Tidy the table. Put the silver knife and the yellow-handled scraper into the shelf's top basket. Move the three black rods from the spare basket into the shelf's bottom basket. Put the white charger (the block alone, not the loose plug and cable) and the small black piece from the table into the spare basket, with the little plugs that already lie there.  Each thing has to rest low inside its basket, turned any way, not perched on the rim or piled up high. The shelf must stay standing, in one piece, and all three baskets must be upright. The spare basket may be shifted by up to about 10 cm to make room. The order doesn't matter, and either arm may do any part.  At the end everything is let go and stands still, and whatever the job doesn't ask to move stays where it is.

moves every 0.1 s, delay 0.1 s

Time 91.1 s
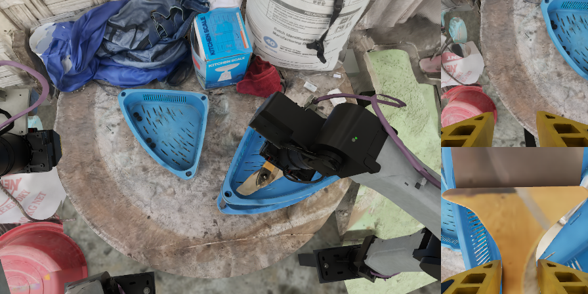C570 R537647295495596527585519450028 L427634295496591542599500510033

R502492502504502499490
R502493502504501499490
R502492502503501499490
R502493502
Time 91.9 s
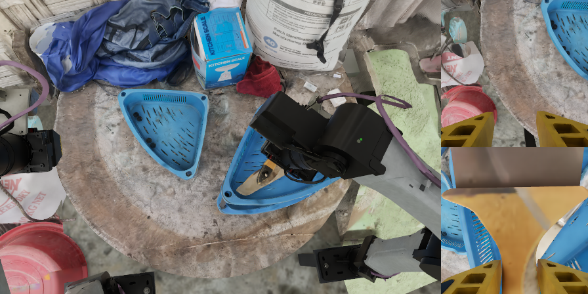C570 R538645296496595530584520449028 L427634295496591542599500510033

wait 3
R500513500497500497490
R500526500494500493490
R500538499491500490490
R502543498490500489490
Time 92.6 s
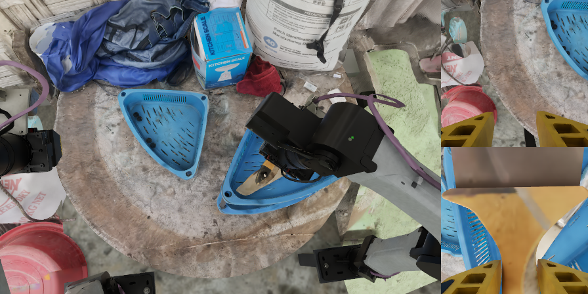C570 R538648296500596528584515448028 L427634295496591542599500510033

R502535498492500491490
R501528499494500495490
R501523499495500497490
R502522498495500498490
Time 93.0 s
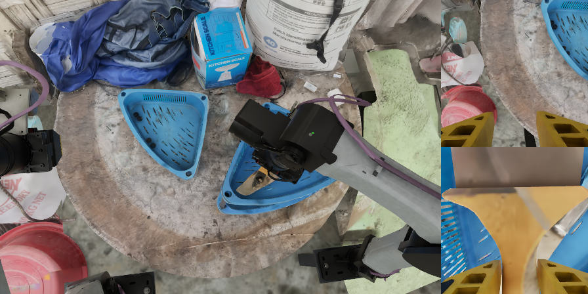C570 R538658296509597522585504448028 L427634295496591542599500510033

R501521498495500498490
R500519498496500499490
R500518498496500500490
R501517498497500500490
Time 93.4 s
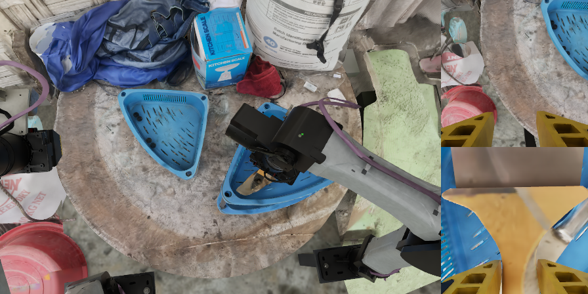C570 R538663296511597520585501448028 L427634295496591542599500510033

R501516498497500500490
R501515498
R501512498
R501509498
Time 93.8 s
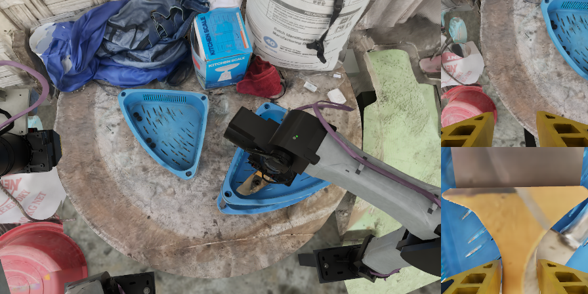C570 R537666296512597520585501448028 L427634295496591542599500510033

R502507497
R503506497
R503506497497500500490
R503506497497500500490
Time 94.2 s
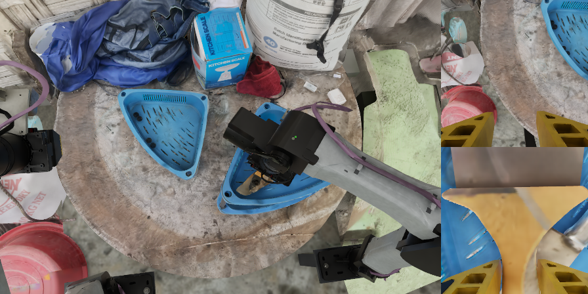C570 R537666296511597520585501448028 L427634295496591542599500510033

R502505497
R502502498
R501501499
R501501499
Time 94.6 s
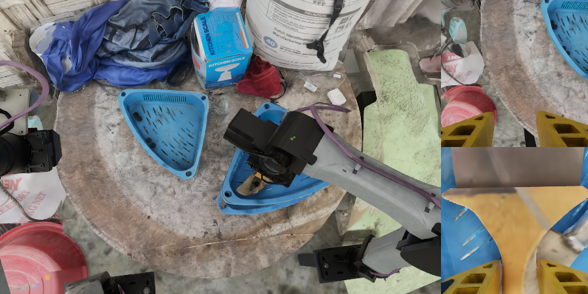C570 R537667296511598518585500448028 L427634295496591542599500510033

R501501499
hold
hold
hold
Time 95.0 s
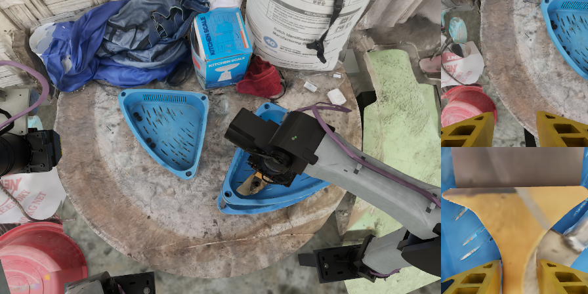C570 R537667296511598518585500448028 L427634295496591542599500510033

R501501499
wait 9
R501501499499500499514
R501501499499500499513
R501501499499500499512
hold
hold
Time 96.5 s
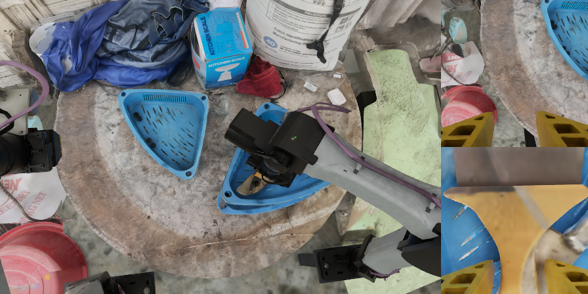C570 R537668296511598518585500448039 L427634295496591542599500510033

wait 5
R501485500502500502500
R501472500505500505500
R500458501508500509500
R497446504511500513500
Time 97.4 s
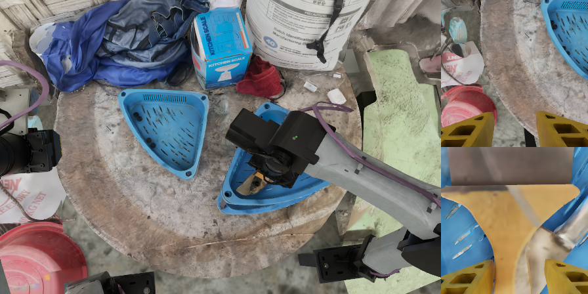C570 R539666295512598517585498448039 L427634295496591542599500510033

R501440507513498514500
R507442510513497513500
R519456517511493508500
R528467523509490505500
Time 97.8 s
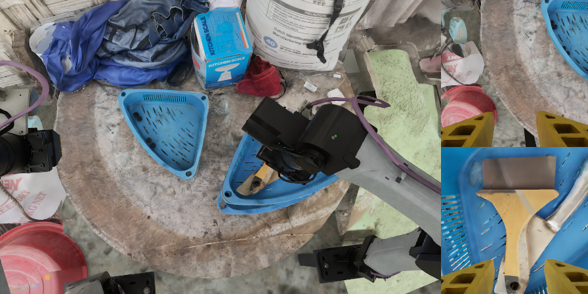C570 R540652296502597524586511449039 L427634295496591542599500510033

R532478527508486502500
R532484527507483500500
R530489526506481499500
R529490527506480499500
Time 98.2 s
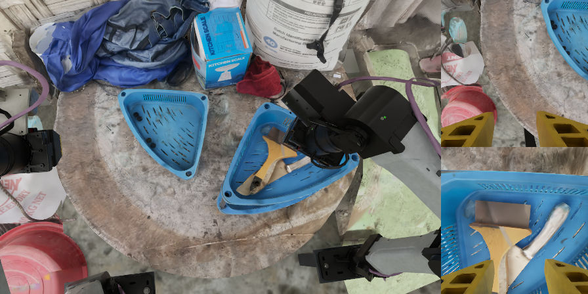C570 R553648303501597526590510457039 L427634295496591542599500510033

R528490528507480499500
R528489529508479500500
R527489530509479500500
R527488531509479500500
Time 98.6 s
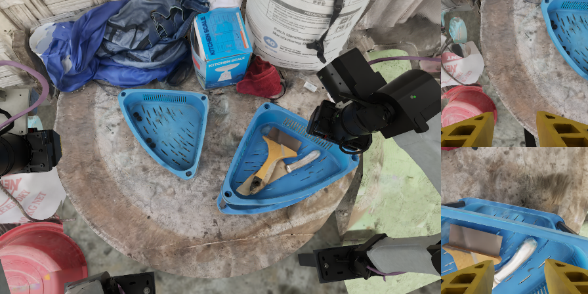C570 R566648310503597523595505470039 L427634295496591542599500510033

R527488532510479499500
R527488533510479499500
R526489534510479499500
R526490536510479498500
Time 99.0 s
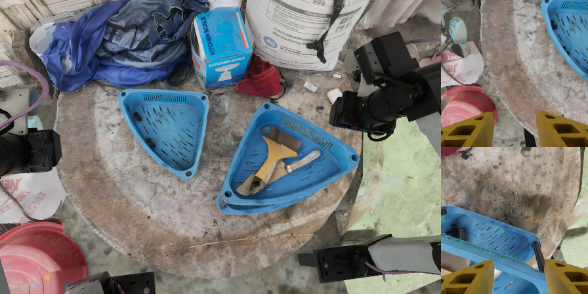C570 R578648316502597523599502484039 L427634295496591542599500510033

R525494540511479498500
R524496543511479498500
R522499545512480498500
R521502546512480497500
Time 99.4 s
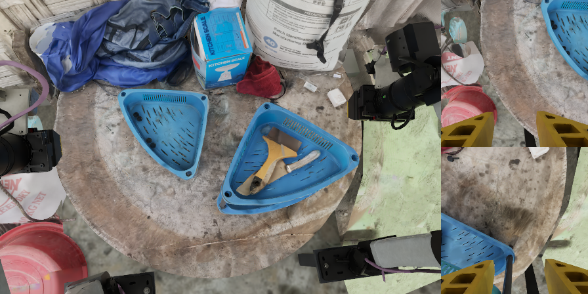C570 R590651323501598522600499500039 L427634295496591542599500510033

R518507547513481497506
R516511548513482497506
R513517547512484498507
R511522546511485498500
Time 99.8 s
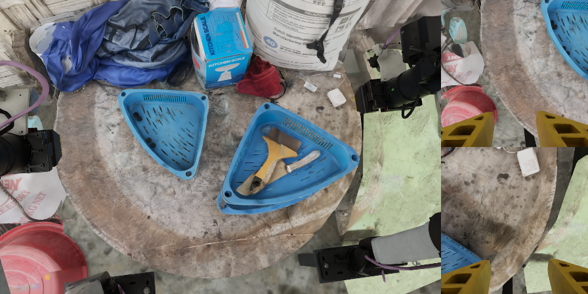C570 R598656332501597524599496515045 L427634295496591542599500510033

R508525545511487498505
R506526545512488498500
R504526545512489498506
R505526546513490498500
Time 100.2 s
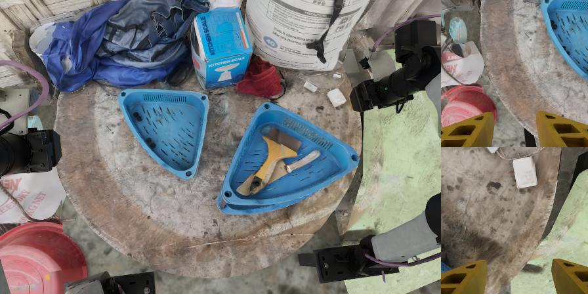C570 R601668339500597523596494526051 L427634295496591542599500510033

R503514539512493499500
R502512537512494499500
R502509535512494499500
R502511534511494499500
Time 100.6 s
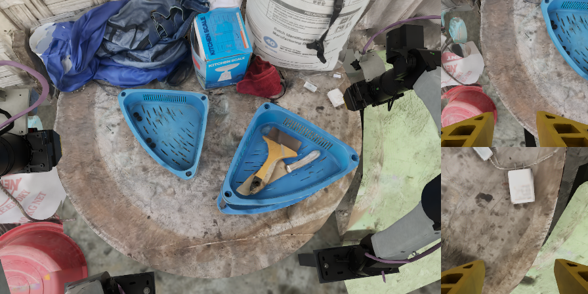C570 R603677346500597525594492532055 L427634295496591542599500510033

R502508528510496500500
R501506527510496500507
R500503526510497500507
R500503526510497500500
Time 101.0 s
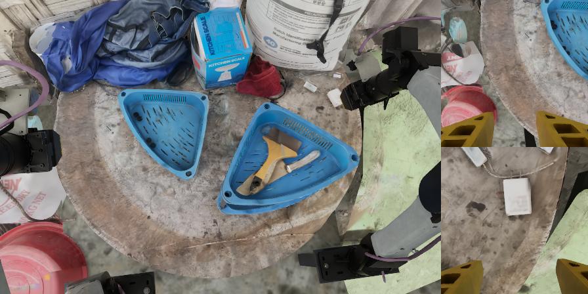C570 R604682350500597526593491536059 L427634295496591542599500510033

R500503524509497500500
R500502523509498500500
R500501522509498501500
R500502522508498501500
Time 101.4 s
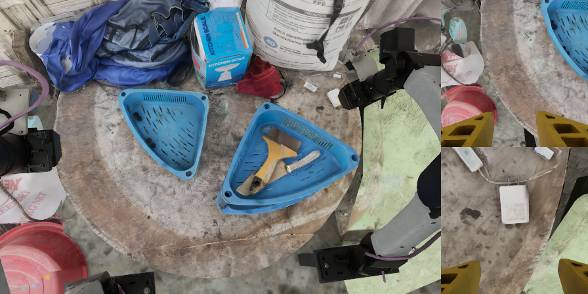C570 R605684352500596527592490538061 L427634295496591542599500510033

R500502521508498501500
R500500520508498500500
R499496519509499500500
R498493518509499501500
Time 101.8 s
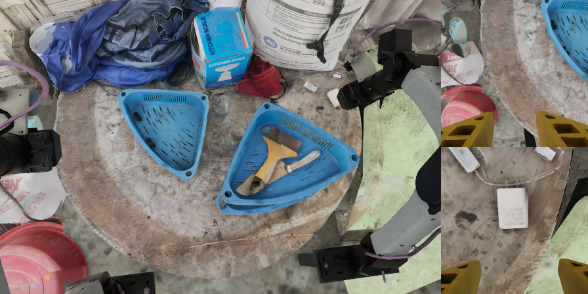C570 R605687353500596527592490539061 L427634295496591542599500510033

R498493517508499501500
R498493516508499501500
R499493516508500501500
R499494515507500500500
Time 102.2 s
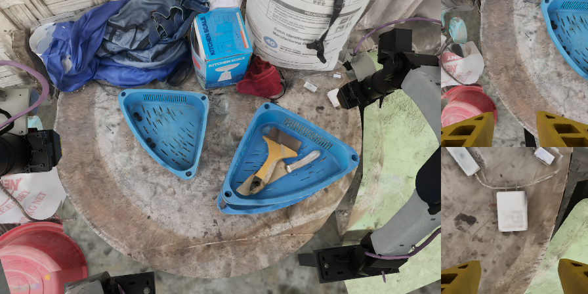C570 R605687354499596528591489539061 L427634295496591542599500510033

R499495512506500500500
R499496508504500500500
R499497505
R499498502
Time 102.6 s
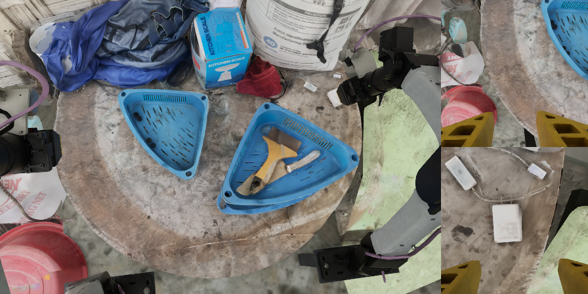C570 R605686357499594533591487539061 L427634295496591542599500510033

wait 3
R498509505500499500500
R497520509500498500500
R496529512500497500500
R495534512500497500500
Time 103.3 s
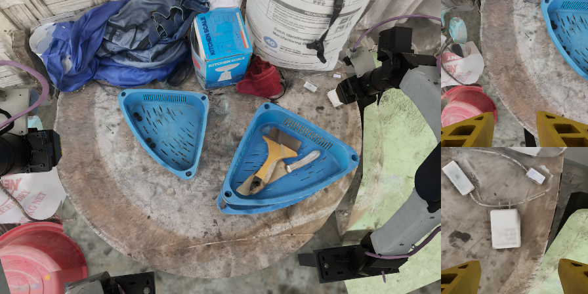C570 R605688359499594534591487539061 L427634295496591542599500510033

R495525507
R494522505
R493519504
R492520503
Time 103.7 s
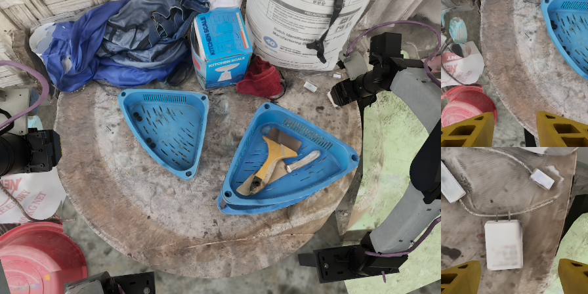C570 R605695362498594534591487540061 L427634295496591542599500510033

R493518500
R494516500
R495513500
R495514500
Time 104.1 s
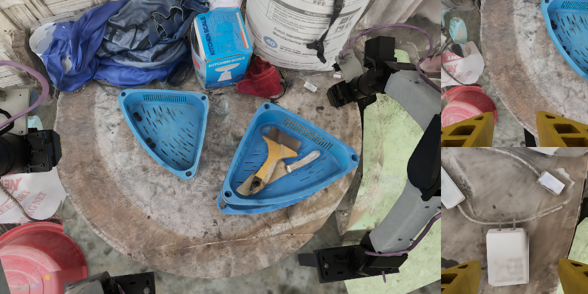C570 R604699363498594535591487540061 L427634295496591542599500510033

R495516498
R495517497
R495516497
R495513497
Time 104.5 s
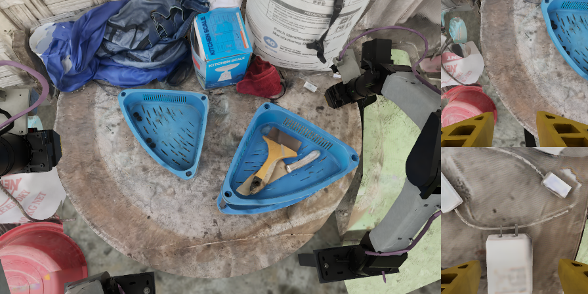C570 R603702363498594535590487541061 L427634295496591542599500510033

R496509498
R496507497
R497507497
R497507497
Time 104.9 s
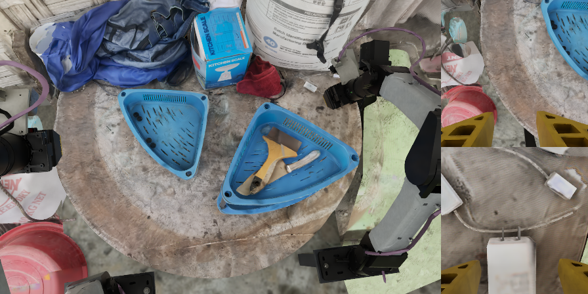C570 R603703363498594535590487541061 L427634295496591542599500510033

R497507496
R497507496
R499505497
R500502499
hold
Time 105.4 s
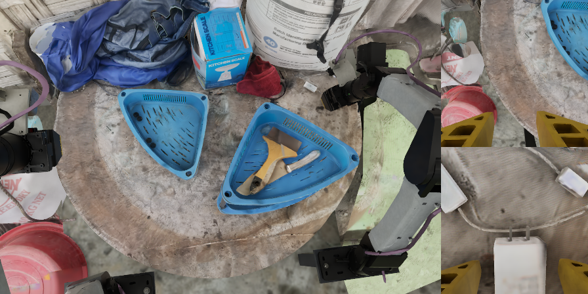C570 R602705362498594534590487542061 L427634295496591542599500510033

hold
hold
R501499500500500500460
R501499500500500500460
R501499500500500500460
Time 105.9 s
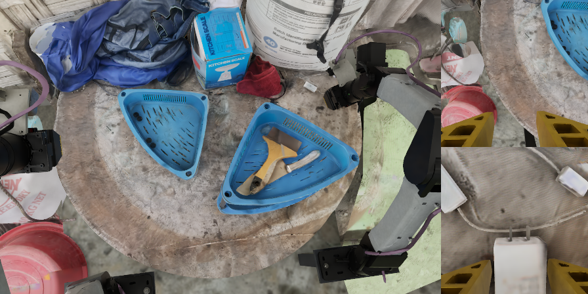C570 R602705362498594534590487541040 L427634295496591542599500510033

R501500500500500500464
R501499500500500500464
R501499500500500500464
R506489494
R512478488
R514466482
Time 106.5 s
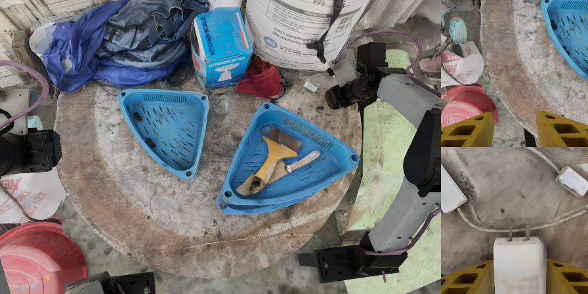C570 R602705362498594533590488541037 L427634295496591542599500510033

R516455477
R509446478
R501446477502497500490
R492451475500496501490
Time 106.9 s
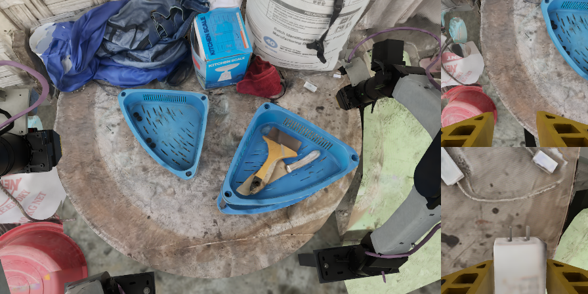C570 R606694357499594534591487540037 L427634295496591542599500510033

R488455474499496501490
R484455474499496501490
R480452476500496501490
R480449478501496501490
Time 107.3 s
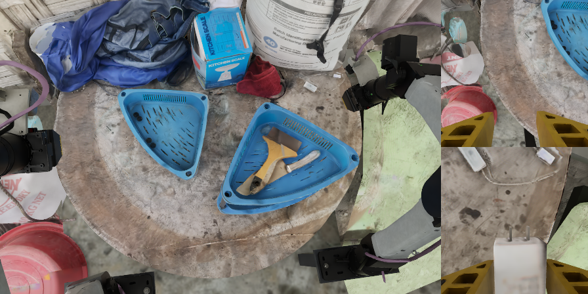C570 R604684350498595532590487542037 L427634295496591542599500510033

R482446480502498501490
R483446479
R484447477502499501490
R483449476501498501490
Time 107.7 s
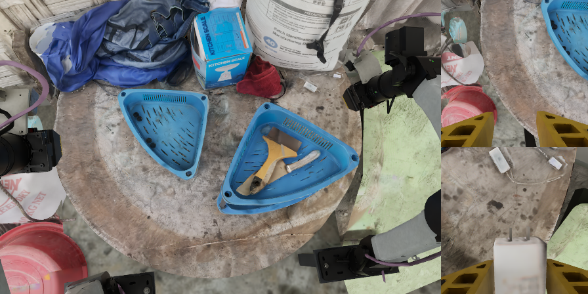C570 R598671345497594533588488545037 L427634295496591542599500510033

R482450475
R479452475501497500490
R476454474502497500490
R473457475502495501490
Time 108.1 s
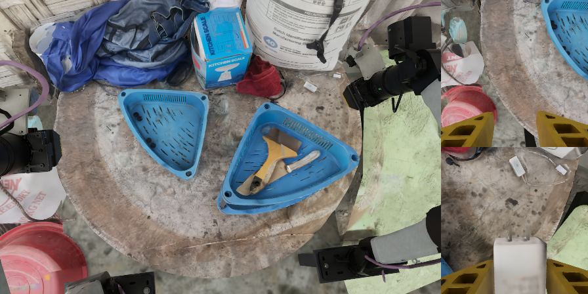C570 R591659340495594533587488548037 L427634295496591542599500510033

R472459476503495501490
R469463478503494501490
R467466479504493501490
R465470481505492502490
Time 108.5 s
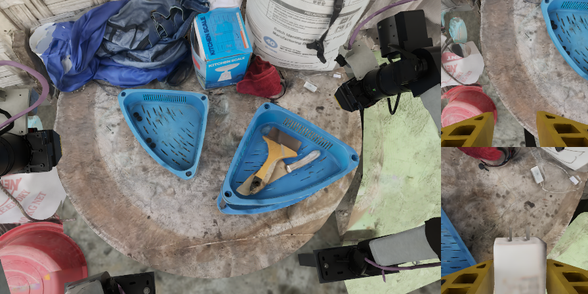C570 R579650334491594533582488556037 L427634295496591542599500510033

R464472483505492502490
R463475485506491502490
R461476488507491503490
R461480490507490503490
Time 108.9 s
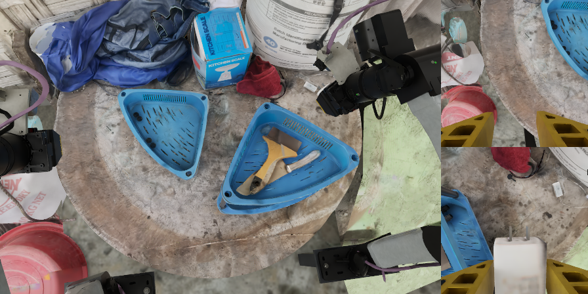C570 R568646330486593534576488564037 L427634295496591542599500510033

R461481492507490503490
R459481495508490504490
R458483497508490504490
R456486499507490504490
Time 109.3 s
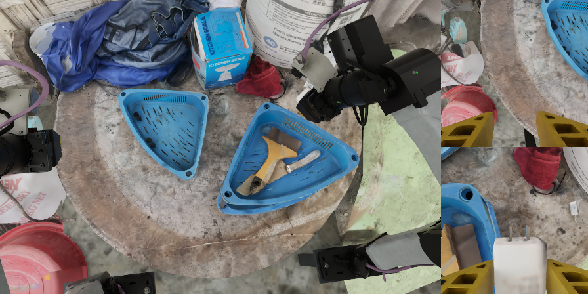C570 R555644326480592534567487573037 L427634295496591542599500510033

R456486500507490504490
R455486501508490504490
R456485500508490504490
R455488500507490504490
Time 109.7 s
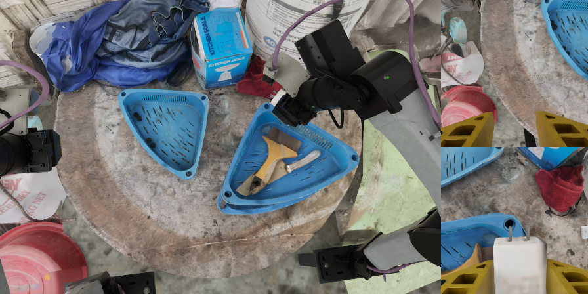C570 R541643324474590534558486580037 L427634295496591542599500510033

R455490501507490504490
R456495501506490504490
R456498501506491503490
R456502501505491503490
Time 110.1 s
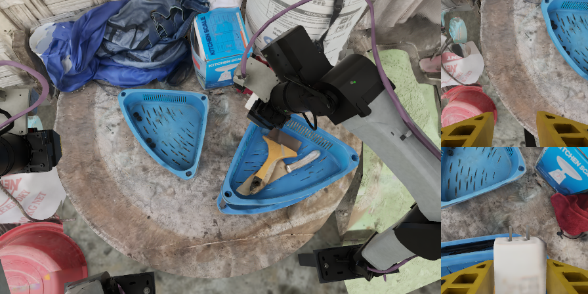C570 R527645323470589533549485586037 L427634295496591542599500510033

R456505502505492503490
R459510503504493502490
R462513504504494502490
R464515505503495501490
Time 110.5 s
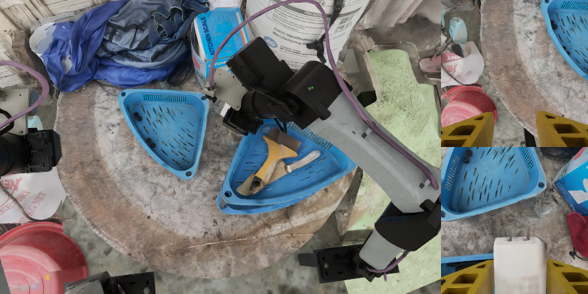C570 R515651322468590530541485590037 L427634295496591542599500510033

R465517505503496501490
R466519506502497501490
R467521506502498501490
R468521506502498501490
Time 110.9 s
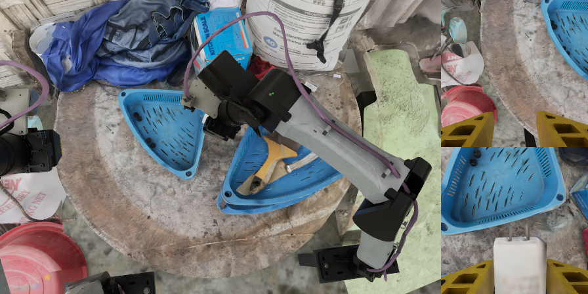C570 R506662322470592526536485592037 L427634295496591542599500510033

R468521506502499501490
R468521505501499501490
R467522505501499501490
R469523504500499501490
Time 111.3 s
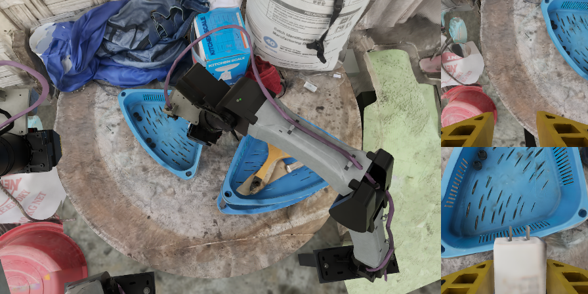C570 R497673322473593523534486593037 L427634295496591542599500510033

R470524504500499500490
R473524503
R476525503500499501490
R482526501
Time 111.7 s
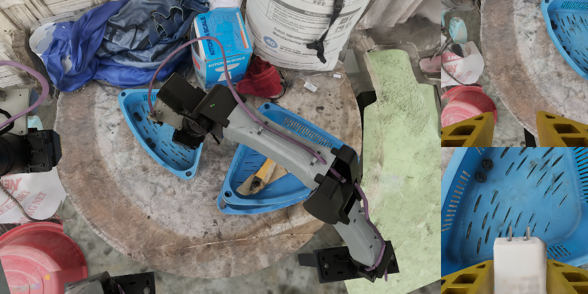C570 R489684323475594521532488594037 L427634295496591542599500510033

R483524504501499502490
R486514503502500502490
R490515502
R492517501
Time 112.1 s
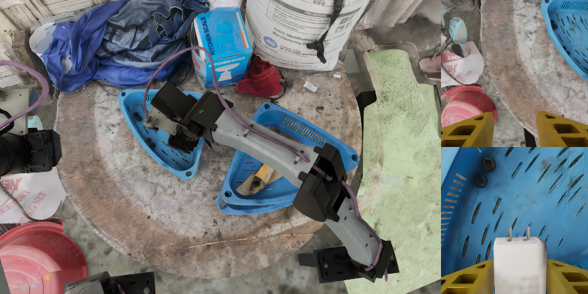C570 R486692323475595520531488594037 L427634295496591542599500510033

R494518501
R495514501
R495512501
R494510502
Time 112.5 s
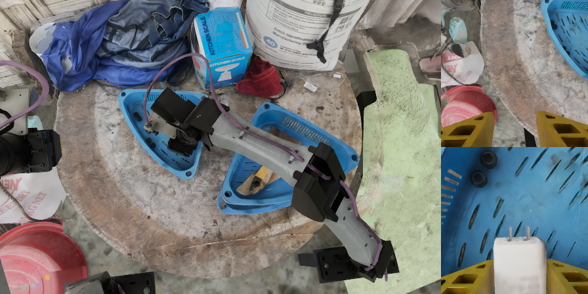C570 R485697323475595520531488594037 L427634295496591542599500510033

R495510501
R496511501
R497511500
R496511500
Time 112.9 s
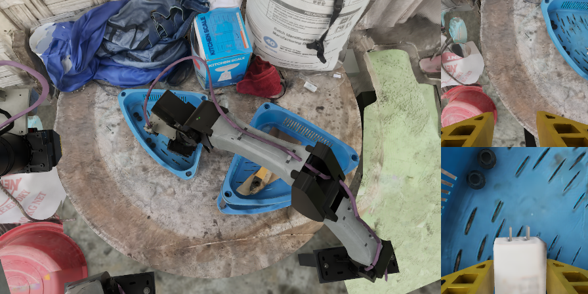C570 R485700323475595520531488594037 L427634295496591542599500510033

R496510500
R496507500
R497505500
R497503500
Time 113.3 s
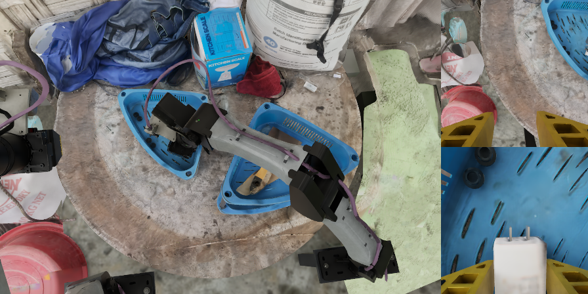C570 R485702323474594521531488594037 L427634295496591542599500510033

R498502500
R498503500
R498503500
R498502499
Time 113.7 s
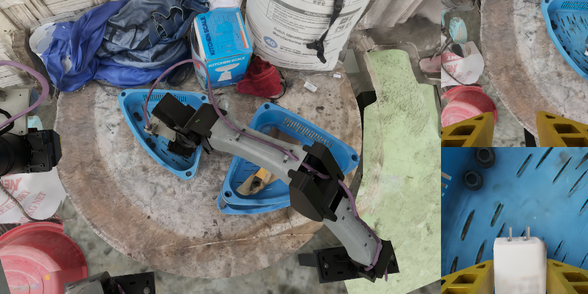C570 R485702323474594521531488594037 L427634295496591542599500510033

hold
hold
hold
hold
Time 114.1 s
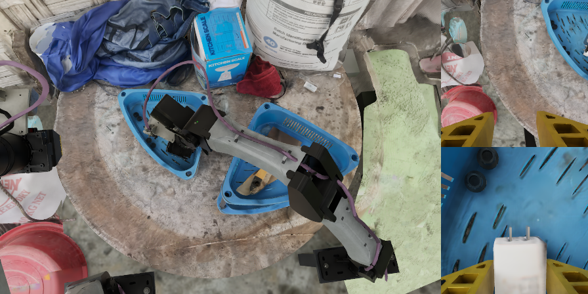C570 R484703323474594521531487594037 L427634295496591542599500510033

hold
R501500501500500500514
R501500501500500500513
R500500500500500500512
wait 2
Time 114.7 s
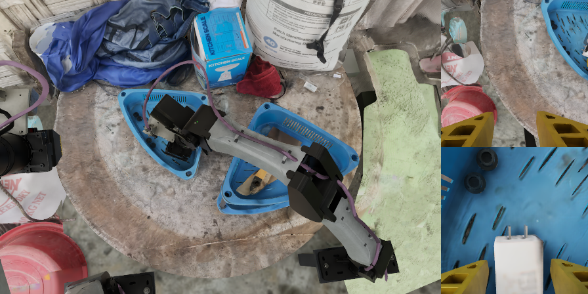C570 R484703323474594522531487594049 L427634295496591542599500510033

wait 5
R501487500
R501473500
R503459502
R503449504500501501500
R513453509500505501500
